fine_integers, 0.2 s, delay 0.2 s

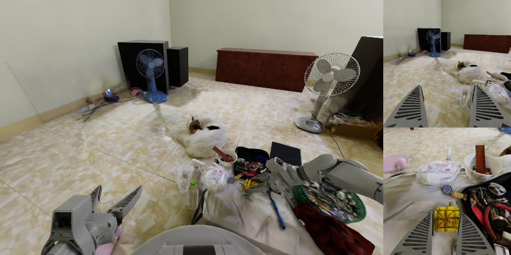R 528 -286 38, 35 54 -76, 84 -54 0, 62. L 337 246 280, 94 -3 -34, -2 -100 2, 119. Base. Camera 35 25 711, 84 -1 -55, -1 -100 0
52779,-28633,3776,-23449,-12886,-8611,6160,33723,24606,27987,25507,-178,17880,11878,0,0,0

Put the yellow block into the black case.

52883,-28618,6127,-23449,-12886,-8611,4721,33725,24606,27997,25504,-178,17883,11878,-8,0,-4
